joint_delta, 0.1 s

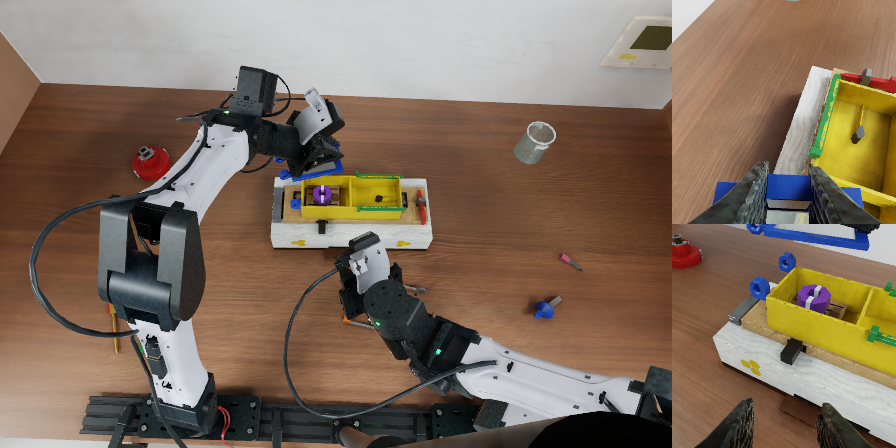R joints 59 68 24 19 27 12, 243 6 165, 81 46 -37, 49 -87 0, 29. L joints -11 113 89 -32 48 44, 447 37 189, 25 -80 -54, -95 -32 4, 18. Camera -32 33 836, 45 0 -89, 3 -100 2

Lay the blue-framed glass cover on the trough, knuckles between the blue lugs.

R500500500500500500501 L486496518440564592482
